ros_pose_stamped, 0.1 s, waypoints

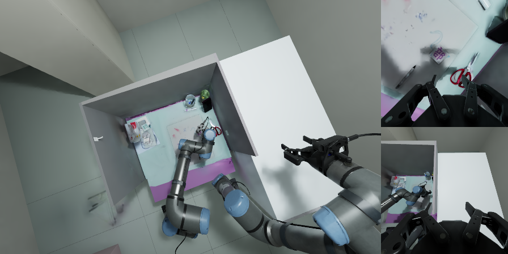R 368 -485 724, 48 -2 -88, -1 -100 2, 87. L 519 -246 91, 3 -6 -100, 54 -84 7, 68. Camera 516 -109 1331, 9 -2 -100, -35 -93 -1
right_pose: {position: {x: 0.3678, y: -0.4853, z: 0.7244}, orientation: {x: 0.969, y: -0.002, z: 0.248, w: 0.009}}
right_gripper: {position: 0.0874}
left_pose: {position: {x: 0.5186, y: -0.2462, z: 0.0908}, orientation: {x: 0.958, y: 0.283, z: 0.006, w: 0.034}}
left_gripper: {position: 0.0681}

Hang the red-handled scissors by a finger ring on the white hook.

left_pose: {position: {x: 0.5026, y: -0.2771, z: 0.0845}, orientation: {x: 0.988, y: 0.152, z: 0.026, w: 0.010}}
